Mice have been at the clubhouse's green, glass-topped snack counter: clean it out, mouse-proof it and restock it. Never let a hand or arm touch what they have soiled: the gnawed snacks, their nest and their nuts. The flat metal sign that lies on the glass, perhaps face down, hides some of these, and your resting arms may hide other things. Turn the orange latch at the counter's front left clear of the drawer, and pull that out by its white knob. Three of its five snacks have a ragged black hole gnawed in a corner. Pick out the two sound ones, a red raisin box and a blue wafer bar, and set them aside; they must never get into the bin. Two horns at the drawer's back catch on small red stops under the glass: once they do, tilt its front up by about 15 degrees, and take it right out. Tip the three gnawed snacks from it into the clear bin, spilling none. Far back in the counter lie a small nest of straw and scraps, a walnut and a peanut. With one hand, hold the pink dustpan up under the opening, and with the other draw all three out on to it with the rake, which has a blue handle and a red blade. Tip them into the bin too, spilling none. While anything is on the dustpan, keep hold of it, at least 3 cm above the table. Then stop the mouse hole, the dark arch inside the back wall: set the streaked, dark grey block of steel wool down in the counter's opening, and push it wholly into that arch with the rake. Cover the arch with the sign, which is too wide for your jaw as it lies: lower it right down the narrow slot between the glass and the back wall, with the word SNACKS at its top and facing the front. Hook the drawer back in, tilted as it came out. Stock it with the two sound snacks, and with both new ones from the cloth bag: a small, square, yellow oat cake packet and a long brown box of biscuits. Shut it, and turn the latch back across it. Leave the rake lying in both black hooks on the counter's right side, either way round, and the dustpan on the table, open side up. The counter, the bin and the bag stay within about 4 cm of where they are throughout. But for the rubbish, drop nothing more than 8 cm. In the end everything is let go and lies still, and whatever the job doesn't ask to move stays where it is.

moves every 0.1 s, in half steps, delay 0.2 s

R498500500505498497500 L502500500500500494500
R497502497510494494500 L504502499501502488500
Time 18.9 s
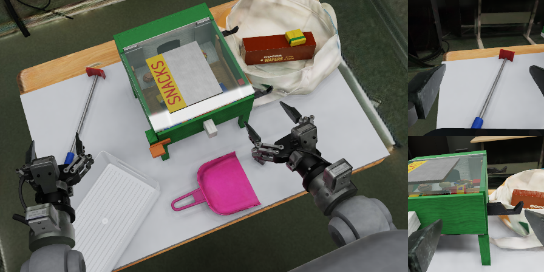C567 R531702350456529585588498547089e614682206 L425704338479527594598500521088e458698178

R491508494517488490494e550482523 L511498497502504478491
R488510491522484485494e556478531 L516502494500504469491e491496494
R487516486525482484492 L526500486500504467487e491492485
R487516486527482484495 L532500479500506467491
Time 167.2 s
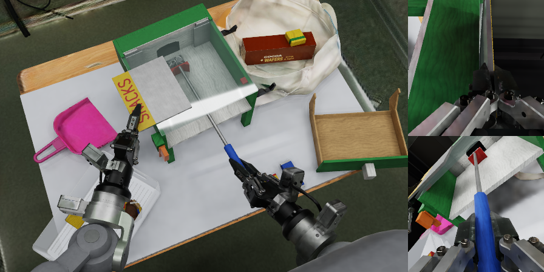C567 R516710326442531575576555535017e617673198 L468696352522500598499400500005e401666210

R489508518
R487506528
R486504531
R485504533
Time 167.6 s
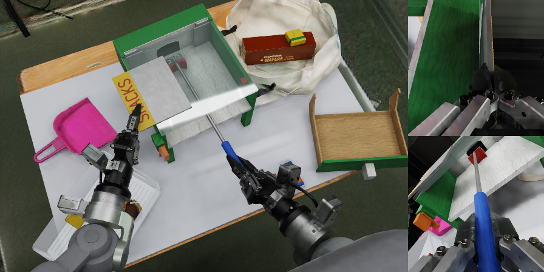C567 R514711329442531575575555536017e616677200 L468696352522500598499400500005e401666210

R486504529
R491502520
R492502514
R492502514
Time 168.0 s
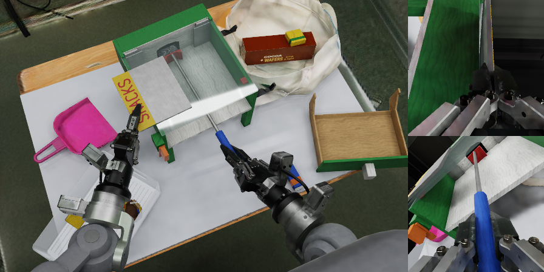C567 R511711335442531575576555535017e613682205 L468696352522500598499400500005e401666210

R495502513
R495502513
R495502513
R495502511
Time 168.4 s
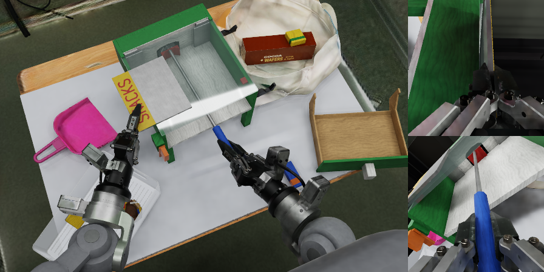C567 R510711338442531575576555535017e612684207 L468696352522500598499400500005e401666210

R496502507
R496502507
R499502504
hold
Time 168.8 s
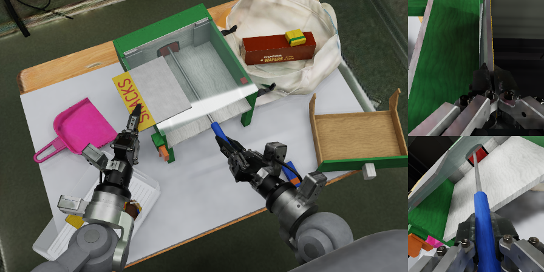C567 R509711339442531575576555535017e611686208 L468696352522500598499400500005e401666210

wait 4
R503502495 L500488500
R505500489 L500476500
R515494473 L500458500502506507495
R523486460498500501490 L500450502505510514495
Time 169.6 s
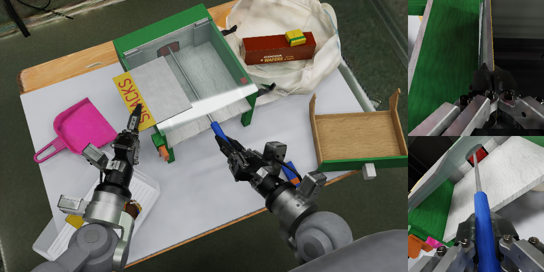C567 R509711339442531575575555535017e612684207 L469694352522500597499400501005e400664210

R530480448 L500454506507516520495
R535474443 L504466507506518524495
R528482456e539446471 L496480507505512520495
R530488456500498498490e540442473 L496484509504510516495
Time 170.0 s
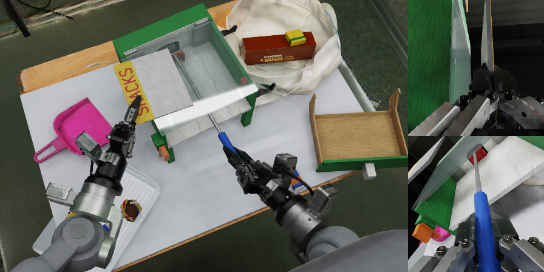C567 R515708329442532575575557534017e616676200 L470686353533500594512401496005e397659210

R537490445 L499486512504512517495
R543494439 L496480515505514520495
R543498439500498500490 L496480517505514520495
R543498439 L495482519505512520495e496490509
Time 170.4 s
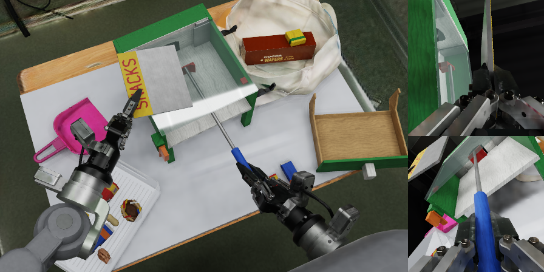C567 R521706321442531575575556535017e623664194 L471683354541502591522403492005e395655211

R545500437499498498490 L497482520505512520495e498492510
R529500460 L497484514503506511495
R528500462 L496482515505508514495
R537492452 L503484519506512518495
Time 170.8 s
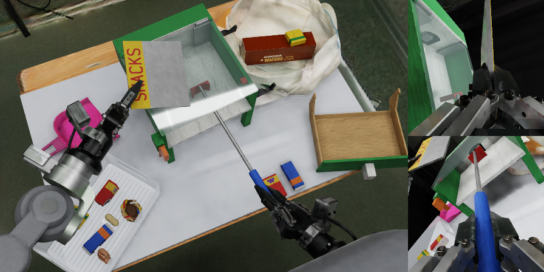C567 R529706308441532574575556535017e629646187 L471679358549505587534407486005e393652214

R546500442 L497478526505512520495
R550502443 L501480527505514520495
R553500446 L501478529507514520495
R550500451 L499480527506512518495
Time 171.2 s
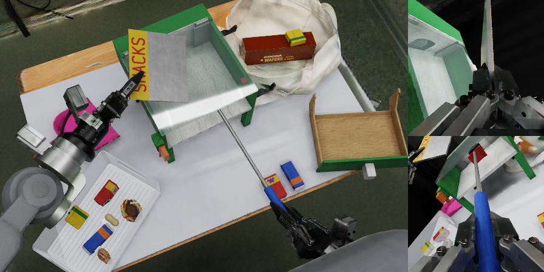C567 R537704299441531574574557536017e631631184 L473676361557509582545413479005e393649219

R556494467 L499480529505514520495
R565486480500502498490 L502478532507516522495
R555484487 L498478531506512518495
R553486503 L499480529506512518495
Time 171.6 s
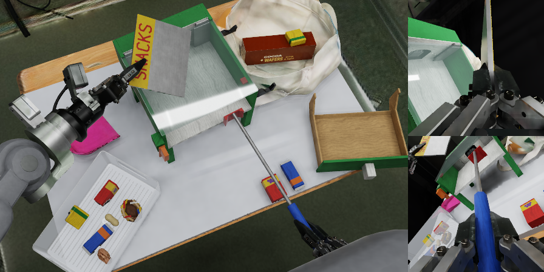C567 R549702292441531575575557535017e633617185 L475672366564516575555422469005e393646226

R559478521500500498490 L503482530505514522495
R551478526e501468504 L500480531506512518495
R542480536e505486505 L500480531506512518495
R544480553 L500486531505514522495
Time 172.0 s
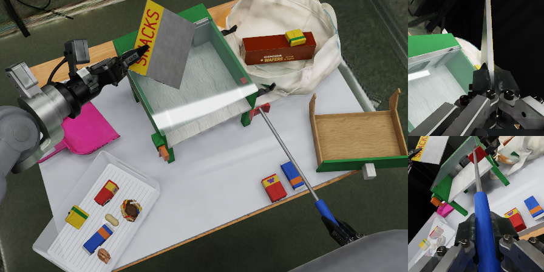C567 R560699294442532575575556534017e636609188 L477668372569522569561431461005e394642234

R535482548502500499490 L501480529506512518495
R511488554 L498482531506512518495
R493492566 L500488531505516520495
R484486564e535538540 L498484531506512518495
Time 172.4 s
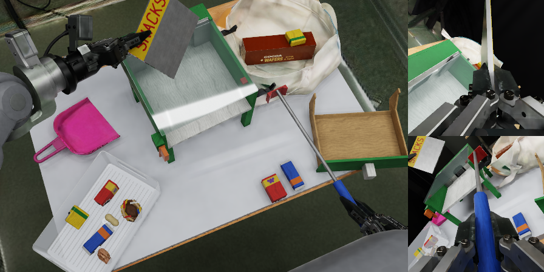C567 R568697304444533576576556532017e639609191 L478667376572530562566442452005e396637243

R474486561e536542544 L495486528506510518495
R465492563 L500488525504512517495
R458488568 L501486527504514517495e516446543
R470488546 L495490519503508511495e509452529
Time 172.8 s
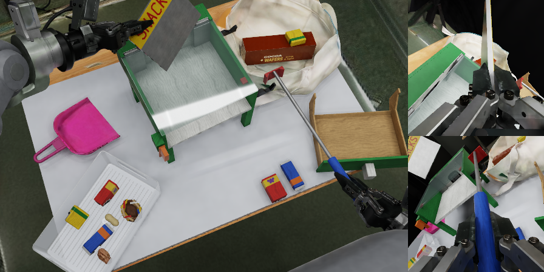C567 R564697317444533576577556532017e644617198 L480664381574538555567453443005e398632251

R470490544 L491494520505506514495
R467496556 L497496518504510516495
R460492566 L504488524506514518495
R472490544e521534553 L497492518503508511495e516458527
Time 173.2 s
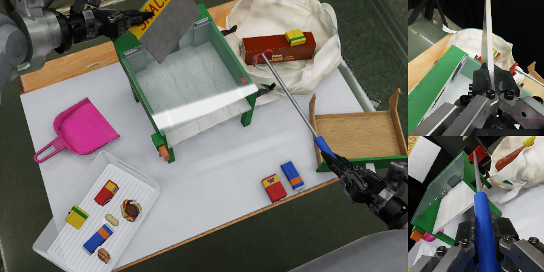C567 R560697326444533576577556532017e648626204 L480663384574544551567460437005e401625257

R472492544e520532559 L494494517503506511495e516456525
R465498555 L494500517505512520495
R459492564 L501492521505514520495
R459490564 L499490520506514518495
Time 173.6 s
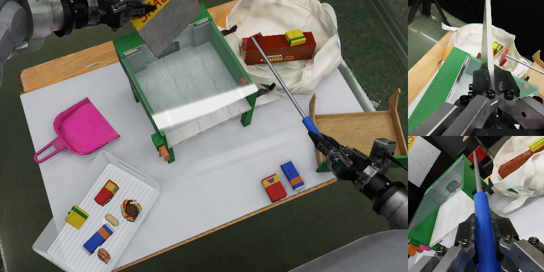C567 R553697338444533576576556532017e652636218 L482663387573551545564471429005e406616264

R460492566 L493494519507514520495
R461492562 L493496519506512518495
R461492562e504532588 L496496515507516520495
R461494562e500528589 L495500513507518522495e538464528
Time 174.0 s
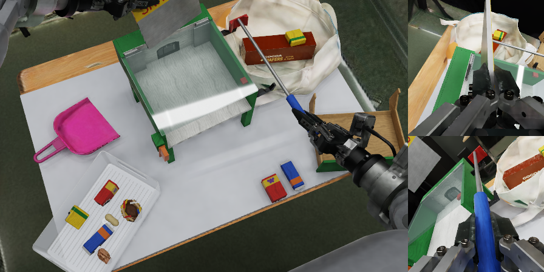C567 R547696351444533576576556532017e654646232 L483662390570559539559482421005e413610271

R469494548 L495498511506512516495
R478504529 L491506510506510518495
R484516521 L493516504505514520495
R491528512 L500516502505512512495
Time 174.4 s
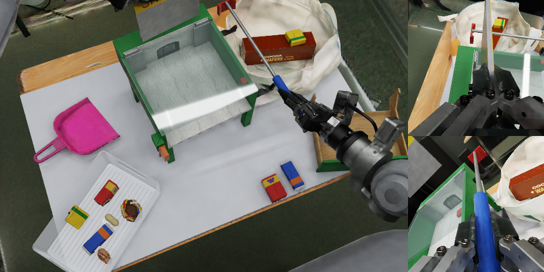C567 R541697360443532576576556533017e653651244 L482664391565568534551494414005e419606276

R495528505 L495516503503504505495
R494524499 L491520502
R496518499 L496516501
R496514499e487524484 L498512501
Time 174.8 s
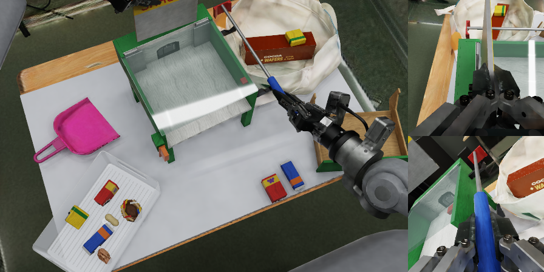C567 R540703362443532576576556533017e651655246 L483667391563571532546498411005e421605278

R498512500e487526480 L498510501
R498510501 L498508501
R498510501 L498508501
R496508499 L498506501
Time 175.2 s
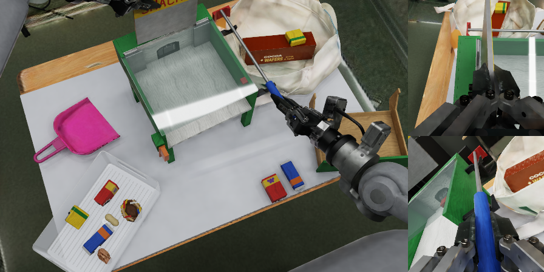C567 R540706361443532576576556533017e650659244 L483669391563571532546498411005e421606278

R498504500e487522480 L498504501
R498502501e484524475
R501498504
R501496504
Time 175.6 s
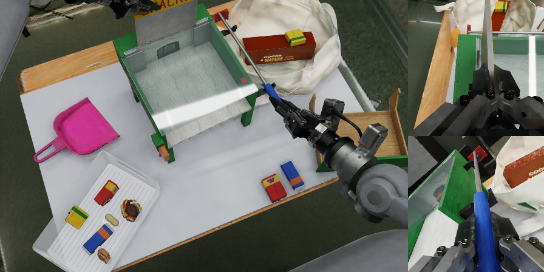C567 R539708361443532576576556534017e648661242 L483670391563571532546498411005e421606278

R501496502
R501496502
R501496502
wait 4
R500500500500500500523 L500502500
R500500500500500500523 L498504500
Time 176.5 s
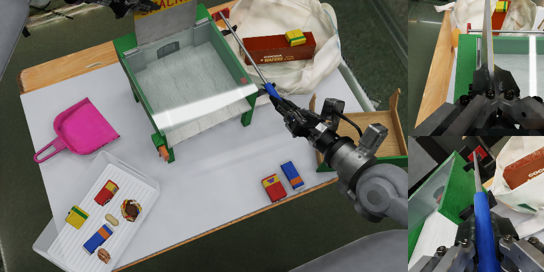C567 R539707361443532576576556534017e647663241 L483670391563571532547499411005e421606278

R500500500500500500520 L499508498
R500500500500500500507e491514485 L499510498
R502496500e490514481 L499512498
R504492501 L499514496500502502495
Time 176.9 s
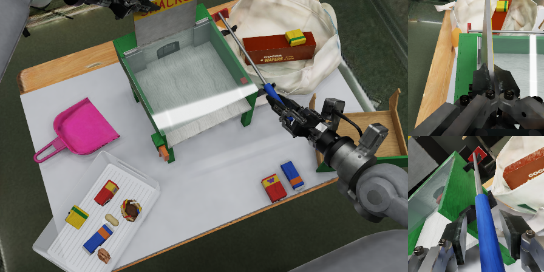C567 R539707361443532576576556534038e647663241 L482671391563571532547499412005e421607278

R516476502 L499512498
R527462501500498498500 L498510500
R529458501509496488500 L500508500
R524464502515496481500 L498508501
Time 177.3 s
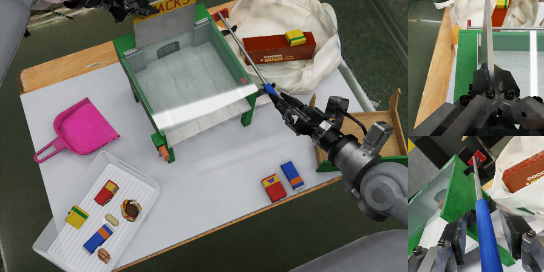C567 R541704362443532576576556533038e647662238 L482673391563571532546499411005e421608278

R519476499521494476500 L498508501
R513484497523494473500 L497510503e500514502
R512492493523494473500 L497510503e500514502
R513492491523494473500 L497510503
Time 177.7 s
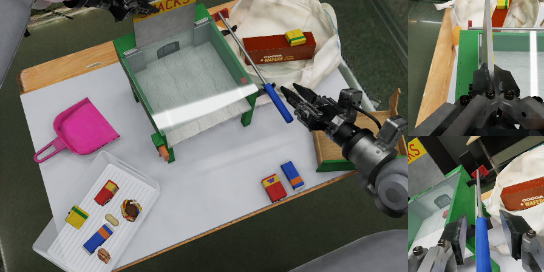C567 R546697362445530578582540542038e651655238 L482673391563571532546499411005e421608279

R518498488522494472500 L502506500
R520500485523492473500 L504502501
R526502480523494473500 L508504502
R531508477522494472500 L509504504
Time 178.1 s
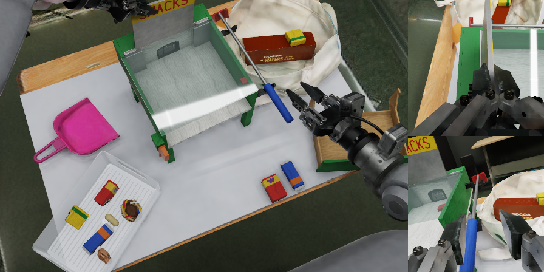C567 R549695360447526581585514551038e653650237 L481675392563571532546499411005e422610279

R534510474523494473500 L509504504
R539514471523494473500 L507502504
R544520466523494475500e505466472 L504506501503500497495
R547522462523494475500e502470469 L500510498503500495495e486520492
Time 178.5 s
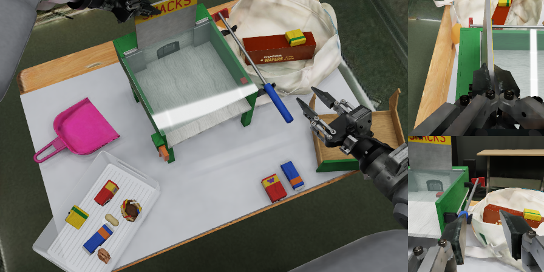C567 R555696355447520583581483556038e655644232 L482676393563571532546499411005e422611280

R553530456523496475500 L499512496503500495495
R557530455523496475500 L499510496504500493495
R559534453521496476505 L499508496
R559532455520496478505 L500506498
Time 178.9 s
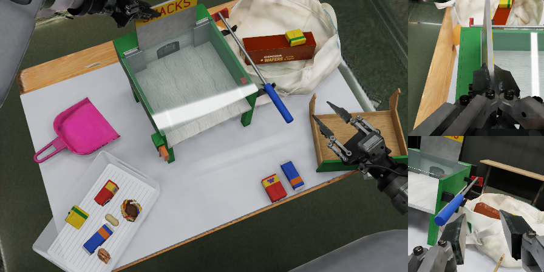C567 R564699346446514583573458554038e654639224 L482678392565568534546500411005e421614279

R543526470514500487500
R543526470514500487500
R545528460519496484500
R548530465514498487500
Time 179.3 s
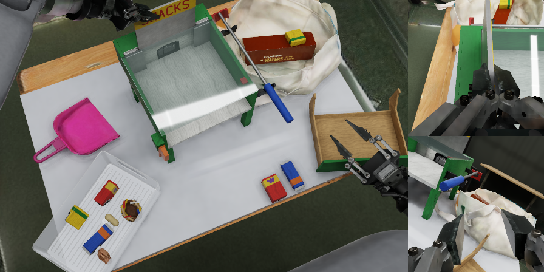C567 R572703338444508582564442550043e651639215 L481679392566567534547499411005e420615278

R548530467514500487500
R549530461519498484500
R550532467514500485500e494502490
R551532470514500485500e512490518
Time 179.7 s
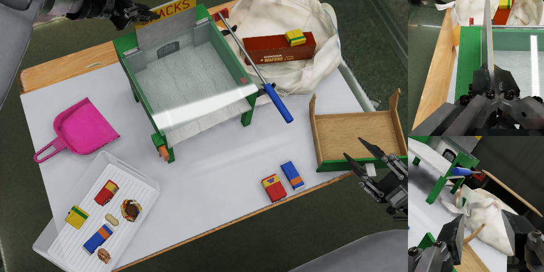C567 R581709329442504581555429544043e648641210 L482679392566567534547499411005e420615278

R544538458517494484500
R541540461514496487500
R542542465514498485500e506508518
R544542464519496482500e500518515 Le497510497
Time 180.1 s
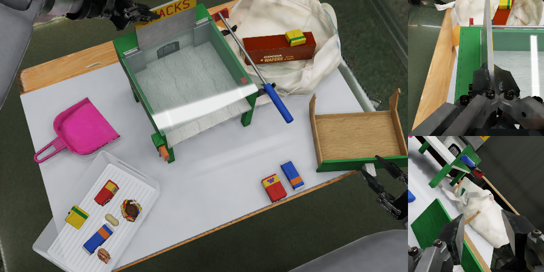C567 R589713323441500581548420535043e648641209 L482679392566567534546499411005e420615278

R539540471512498485500 Le497510497
R538542479515498483500
R537540476522496479500e507522531
R532532490514500485500e518506544
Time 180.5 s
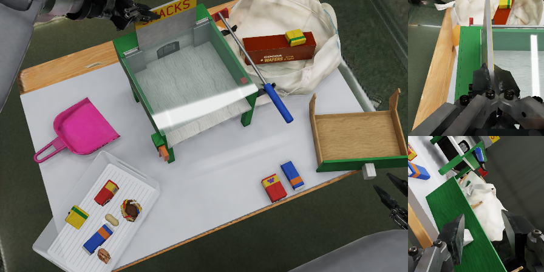C567 R597721315437497578535410525043e648644213 L482679392566567534546499411005e420616278

R516534494513496483500
R517532498520496478500
R516524502514498485500e502518523
R507518512512498486500e504510524
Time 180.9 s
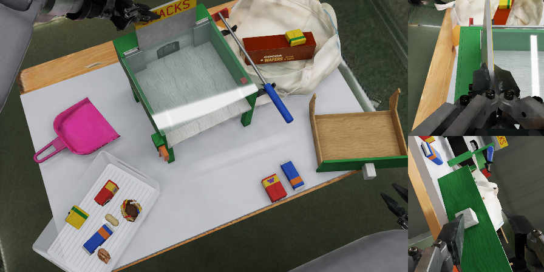C567 R603727313436495576522403512043e649648217 L482679392566567534546499411005e420616278

R497518518513496483500
R499512520512498485500
R500508515509498490500
R499506512506498491500
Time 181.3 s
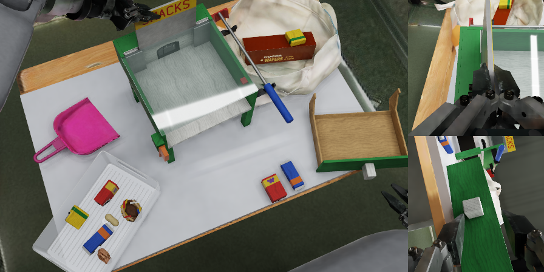C567 R603731316434495575511401503043e649651220 L482679392566567534546499411005e420616278

R498504516506498491500
R496504515506498491500
R496504517506498491500
R497502512503500495500
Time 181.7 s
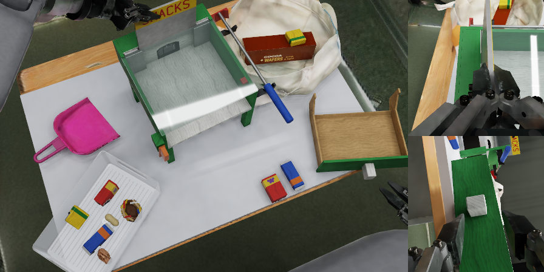C567 R603732318433496574505400499043e648652221 L482679392566567534546499411005e420616278

R500500508
R499500504502500499500
hold
hold
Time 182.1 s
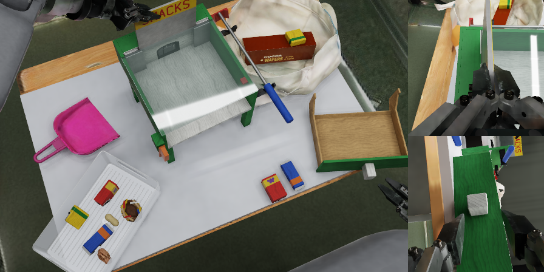C567 R602732320433496574503400497043e648653222 L482679392566567534546499411005e420616278

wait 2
R494500507 L499506498500500498495
R489502512 L499510498501500496495
R475502525 L497522497501500496495
R465502532500498500500 L497532497503500497495
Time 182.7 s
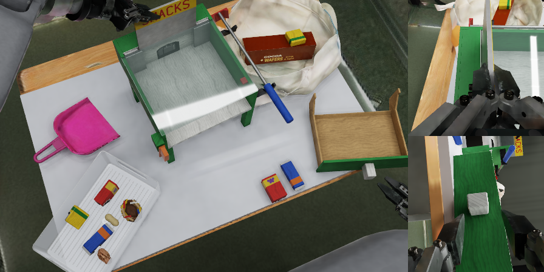C567 R602732321433496574502400497043e648654222 L481679392567566534546499411005e419618277

R463500532 L497542497
R470500529 L499546498
R480498520 L498544500
R487498509 L498544500
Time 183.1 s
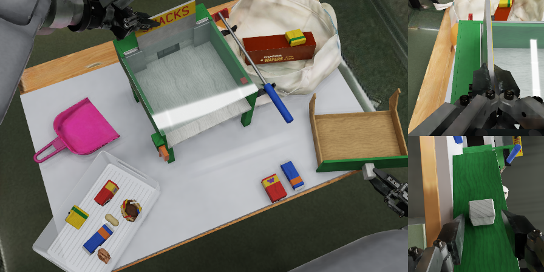C567 R595733327432496574502400497043e648656224 L481686392568564535546499411005e419621277

R495500503498500500460 L498536500
R498500501498500500460 L498530500e504524501
R500500500500500500468 L498522500e504520501
R500500500500500500475e495506495 L498512500
